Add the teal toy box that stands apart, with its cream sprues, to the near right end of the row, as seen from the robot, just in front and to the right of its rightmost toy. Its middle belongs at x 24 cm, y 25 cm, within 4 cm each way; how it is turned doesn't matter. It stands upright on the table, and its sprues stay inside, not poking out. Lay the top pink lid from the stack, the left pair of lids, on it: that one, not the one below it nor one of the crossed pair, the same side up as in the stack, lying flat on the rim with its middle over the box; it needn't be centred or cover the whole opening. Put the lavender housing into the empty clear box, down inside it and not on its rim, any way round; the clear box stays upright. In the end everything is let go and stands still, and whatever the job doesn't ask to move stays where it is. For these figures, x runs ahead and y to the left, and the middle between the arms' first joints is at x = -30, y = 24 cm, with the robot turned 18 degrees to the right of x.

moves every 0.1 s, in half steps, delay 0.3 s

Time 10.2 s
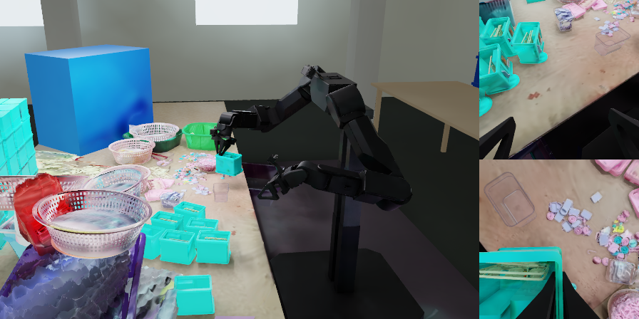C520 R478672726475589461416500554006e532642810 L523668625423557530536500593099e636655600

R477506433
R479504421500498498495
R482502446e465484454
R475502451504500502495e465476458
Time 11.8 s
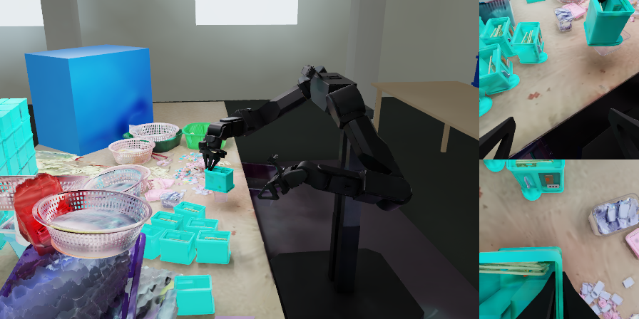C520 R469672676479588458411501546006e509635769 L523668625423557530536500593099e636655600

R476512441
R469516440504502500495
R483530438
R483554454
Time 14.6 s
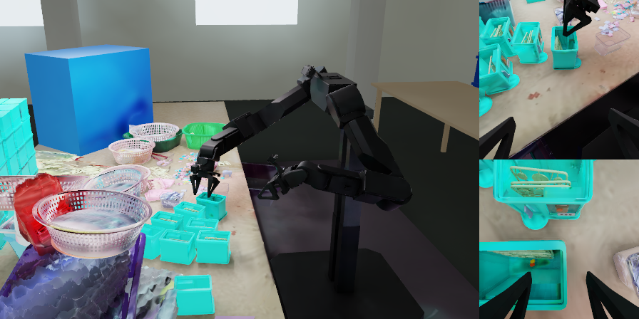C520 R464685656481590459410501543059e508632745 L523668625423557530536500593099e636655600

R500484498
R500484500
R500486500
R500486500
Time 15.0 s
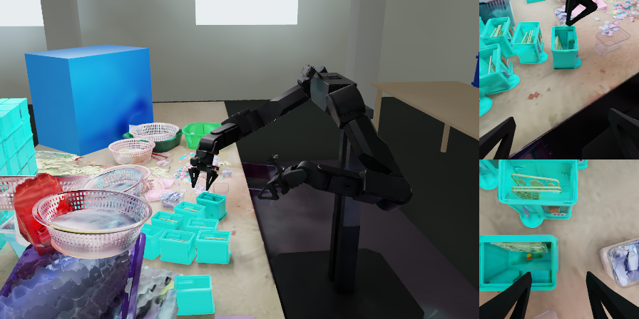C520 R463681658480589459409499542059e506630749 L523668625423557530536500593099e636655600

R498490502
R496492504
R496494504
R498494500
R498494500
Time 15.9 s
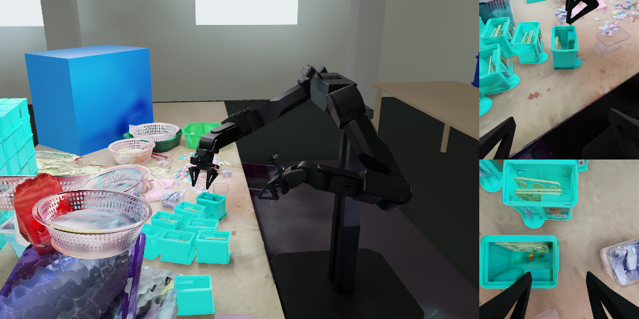C520 R463679658481589458409500542059e506630749 L523668625423557530536500593099e636655600

R496502504500504502500
R491502507500508504500
R482504516497516508507
R475508523495524509507
R474514531493528509507
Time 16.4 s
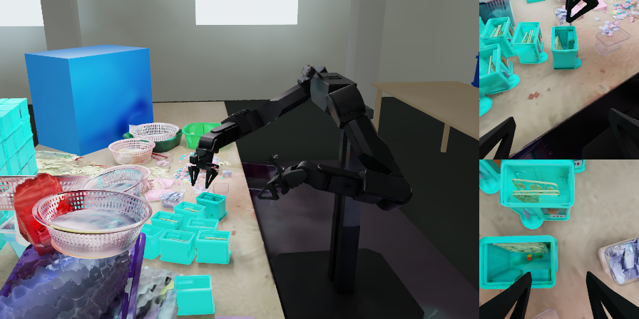C520 R462679659479588458410500544059e506630750 L523668625423557530536500593099e636655600

R474522533493530509500
R474520531493532511506
R471514529492532513505
R475514527491530511506
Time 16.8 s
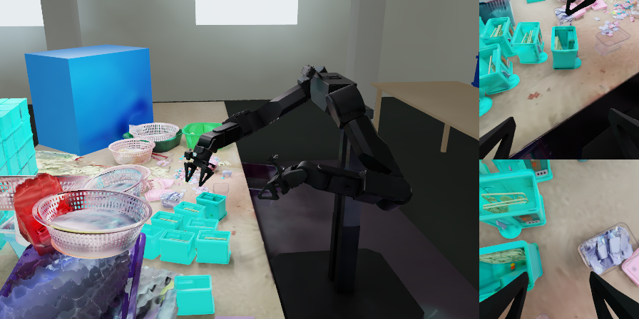C520 R455678664465584460421496561067e507633753 L523668625423557530536500593099e636655600

R472516531493530511500
R472518533493532511506
R470518533493532509505
R473520529493532509506
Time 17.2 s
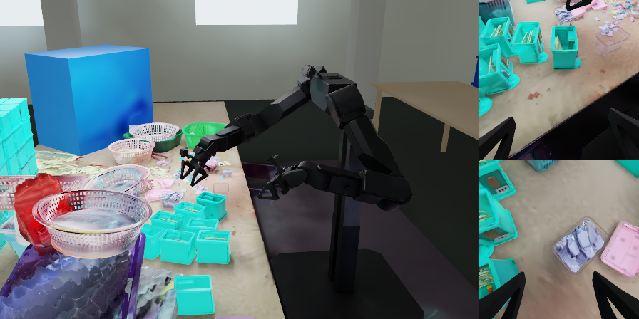C520 R447679671448578465439494579074e509638755 L523668625423557530536500593099e636655600

R468520531495534511500
R473526527495534509506
R475528523493534507505
R471536527495530506500
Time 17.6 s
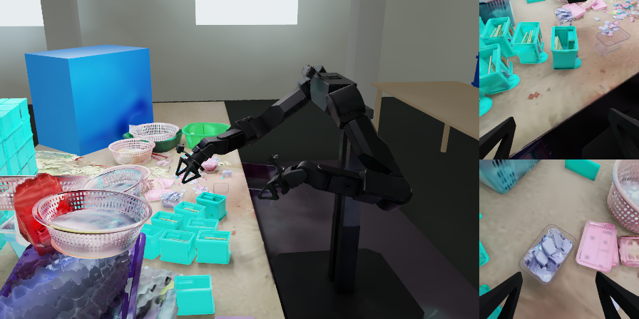C520 R439678679433570475461495592080e512642755 L523668625423557530536500593099e636655600

R470544531497526506500
R483542524500516500500
R494548517502508496500
R492544513502506498500
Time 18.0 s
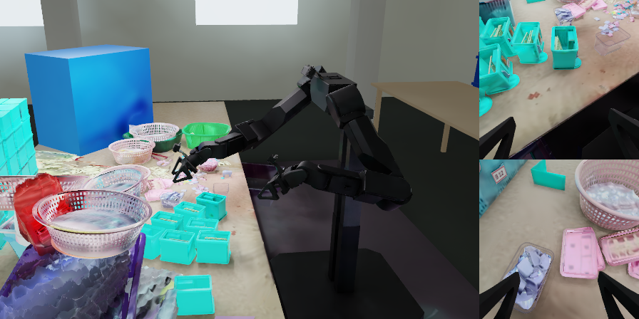C520 R432679685423562486482499598085e514644750 L523668625423557530536500593099e636655600

R495548511500506496500
R499546508501504494500
R501540506503504494500
R506532501
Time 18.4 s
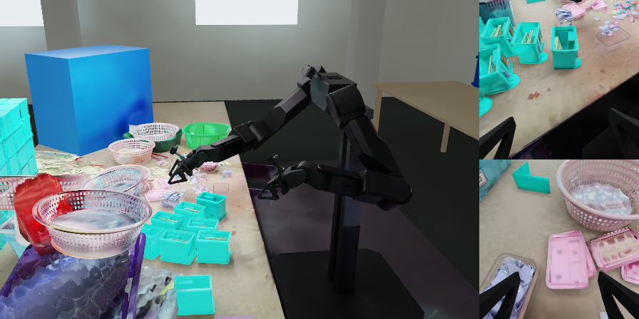C520 R427684689420560491489500599085e514645748 L523668625423557530536500593099e636655600

R506528497
R504528496
R502532500
R502532502
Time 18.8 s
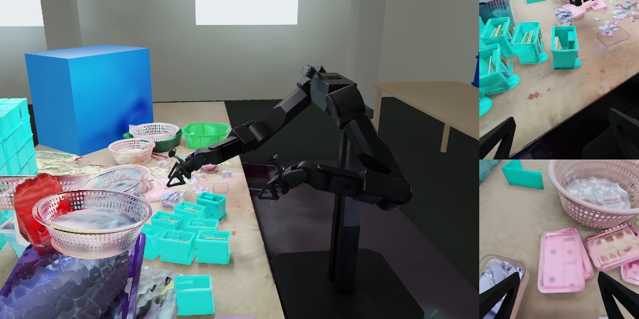C520 R426687691421561493491499600085e515645747 L523668625423557530536500593099e636655600

R504526500
R506520497
R509516493e498496496
R509516491e498496496
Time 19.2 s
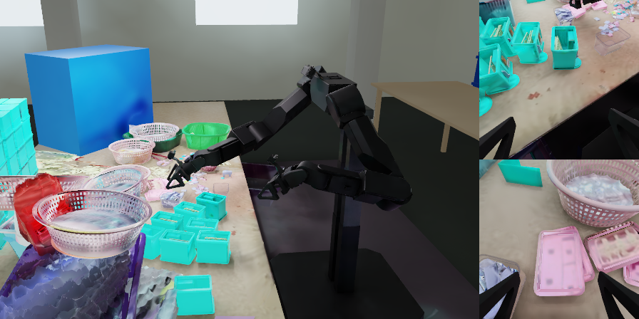C520 R425690692421561493491499600085e515645747 L523668625423557530536500593099e636655600

R505510494
R500506498
R502504496
R503502494
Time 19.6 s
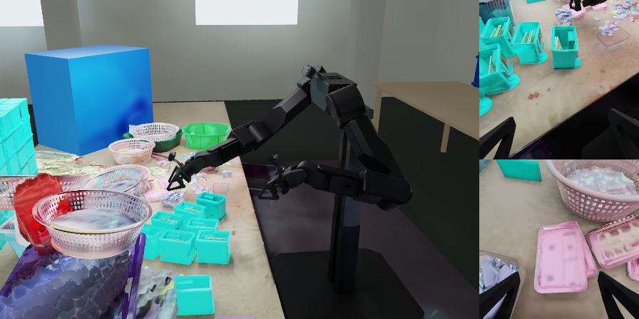C520 R426692692422562493491501600085e515645747 L523668625423557530536500593099e636655600

R503500494
hold
hold
hold
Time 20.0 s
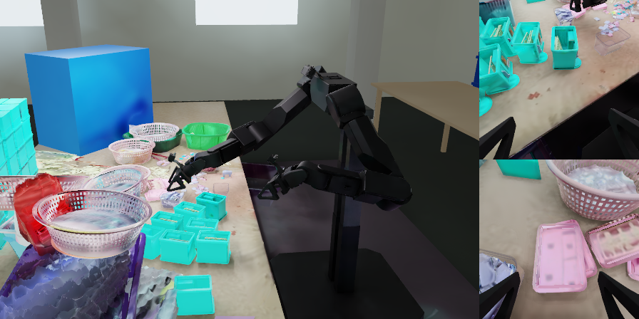C520 R426693692422562493491500600085e515645746 L523668625423557530536500593099e636655600

R498506502
R498512502
R498522504
R496524504
R497524506
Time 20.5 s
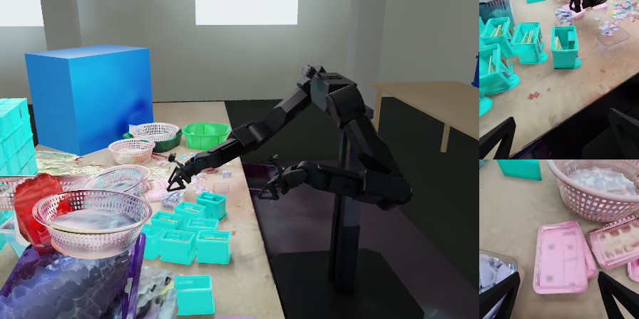C520 R425693692422562493491499600085e515645746 L523668625423557530536500593099e636655600

R497516506
R498512504
R496512502
R496516504494502497500
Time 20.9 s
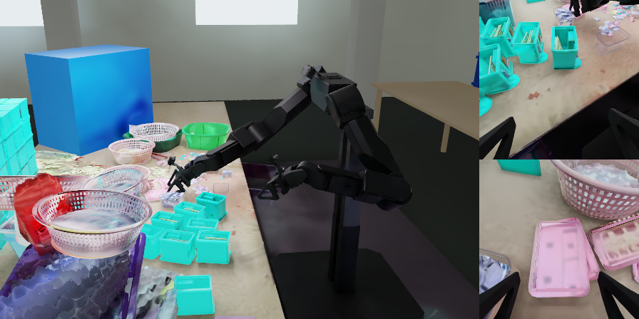C520 R425696692421561493490497599085e515644744 L523668625423557530536500593099e636655600

R495514506496504498500
R497514508496504496500
R500508502
hold
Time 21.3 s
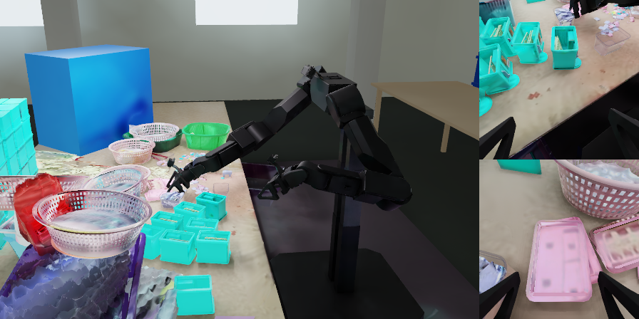C520 R424698692421561493489498599085e515644743 L523668625423557530536500593099e636655600

hold
hold
R500502500496502498470
R500502500498502500470
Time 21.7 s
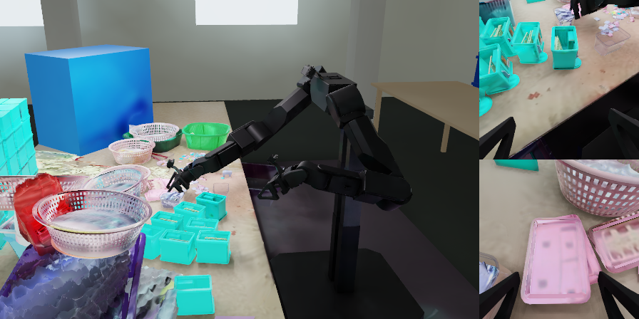C520 R423699693421562493490498599085e514644742 L523668625423557530536500593099e636655600

R500500500498502500483
R500500500500500500484
R500500500500500500485
R500500500500500500485
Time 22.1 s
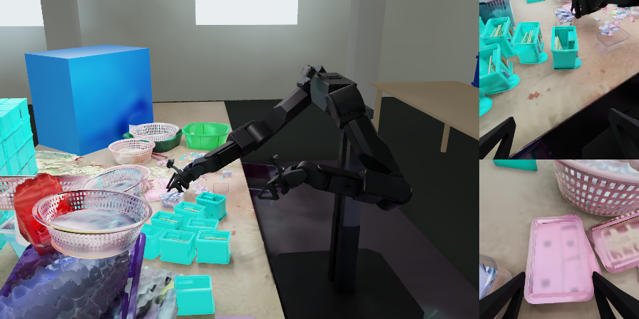C520 R423700693422562493491499600072e514644742 L523668625423557530536500593099e636655600

R500494502
R502488502
R503468506
R508448503
R505436511501496506490
R509436509501496506490
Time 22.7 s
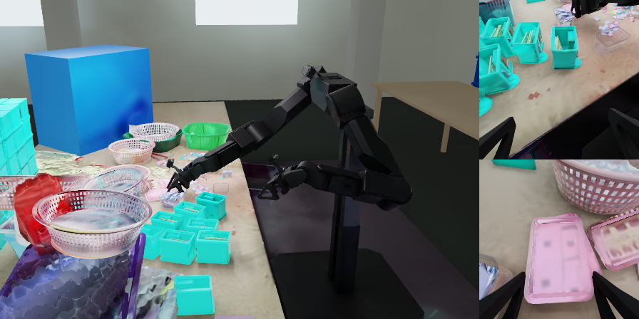C520 R424698693423563494492500600072e514644743 L523668625423557530536500593099e636655600

R512448499501494506490
R511460493501494506490
R506480497504496504490
R502492500504496504490
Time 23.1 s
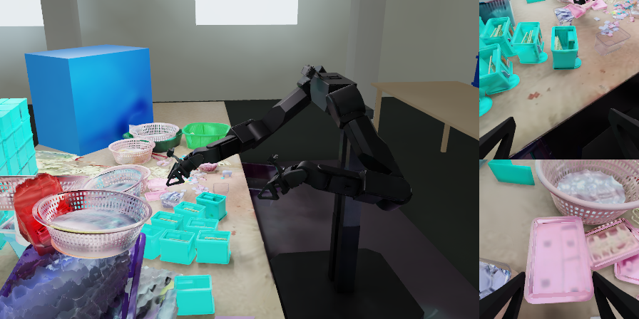C520 R425687695423564494493501600072e513644749 L523668625423557530536500593099e636655600

R501500506
R501500508
R501498506
R501498506
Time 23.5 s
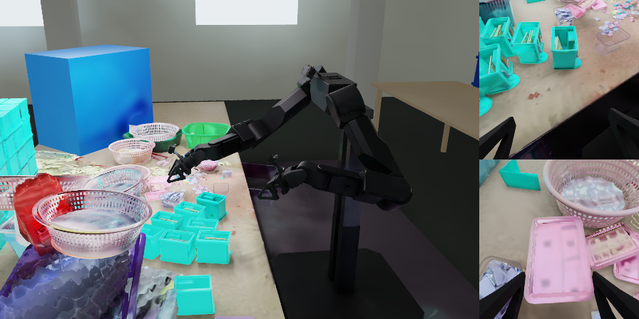C520 R426684694423563493492502600072e513643751 L523668625423557530536500593099e636655600

hold
hold
hold
hold
R502504500
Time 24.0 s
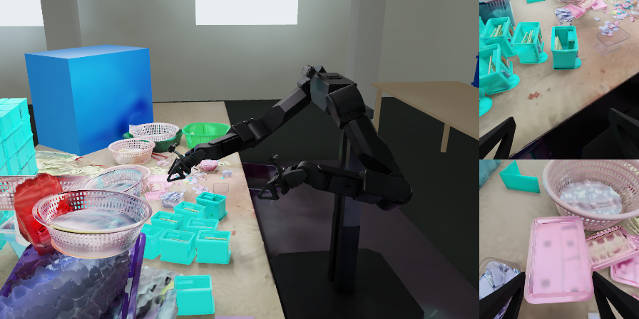C520 R426683694422562493491500600072e513643752 L523668625423557530536500593099e636655600

R502504500
R502504500
hold
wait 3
R509496493500494500490
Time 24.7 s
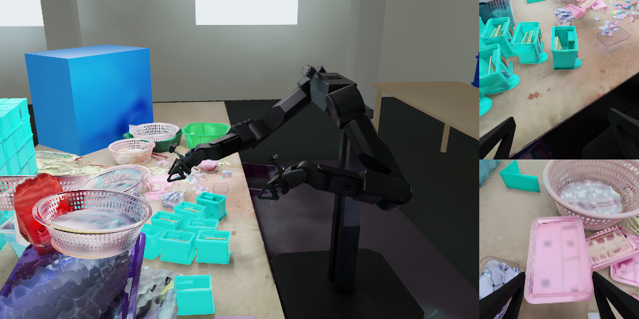C520 R426683694422562493491500600072e513644752 L523668625423557530536500593099e636655600

R517490488500490500490
R535478474500480500490
R549468459498472502490
R536470464498478504490
R541476460498478502490
R551478455500472500490
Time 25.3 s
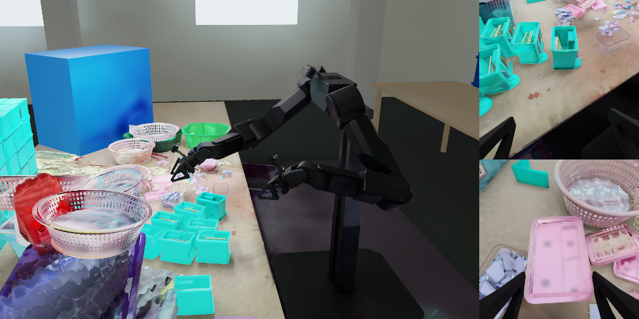C520 R431682691423563486482499598072e513644756 L523668625423557530536500593099e636655600

R549480461498472502490
R548486463498472502490
R555492460498470500490
R550496463498476500490
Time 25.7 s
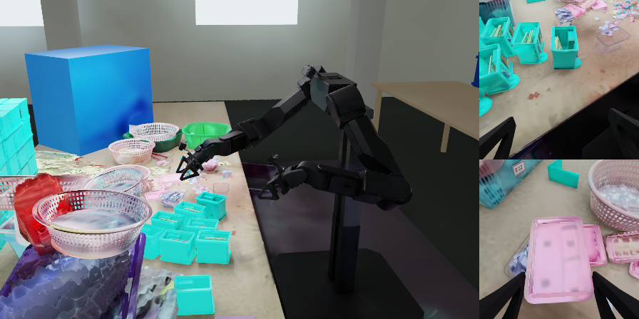C520 R440677684427562472464499593072e514645761 L523668625423557530536500593099e636655600

R553498462498474498490
R559500454498468498490
R548498465498476498490e507510507
R550500465498476498490e508512503
